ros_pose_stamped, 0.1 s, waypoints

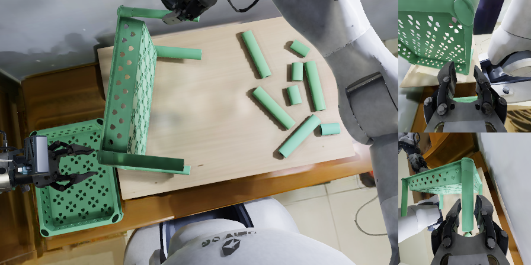R 544 16 482, -3 74 -67, 90 -27 -34, 30. L 301 231 393, -6 -97 -24, -100 7 -1, 39. Camera 201 27 1153, 15 -3 -99, -20 -98 0
right_pose: {position: {x: 0.5437, y: 0.0163, z: 0.4816}, orientation: {x: -0.770, y: -0.492, z: -0.203, w: 0.351}}
right_gripper: {position: 0.0301}
left_pose: {position: {x: 0.3011, y: 0.2314, z: 0.3935}, orientation: {x: 0.537, y: -0.578, z: 0.421, w: 0.448}}
left_gripper: {position: 0.0393}

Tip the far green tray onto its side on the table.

right_pose: {position: {x: 0.5444, y: 0.0165, z: 0.4838}, orientation: {x: -0.770, y: -0.492, z: -0.205, w: 0.350}}
right_gripper: {position: 0.0000}
left_pose: {position: {x: 0.3009, y: 0.2316, z: 0.3930}, orientation: {x: 0.539, y: -0.575, z: 0.422, w: 0.448}}
left_gripper: {position: 0.0403}
